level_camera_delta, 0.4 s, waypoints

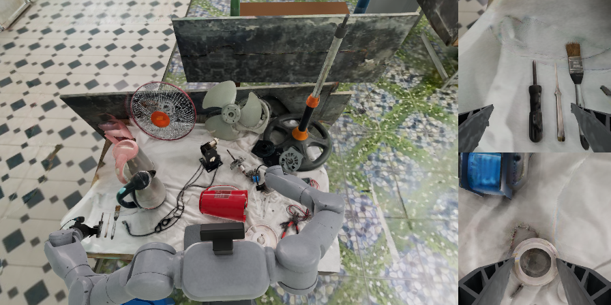R 185 1302 552, -3 99 16, 98 0 21, 40. L -699 1244 339, -8 85 52, 100 7 4, 78. Camera 1329, -2 85 52, 100 2 0

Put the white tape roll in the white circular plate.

R500401502500500500460 L500500500500500500501
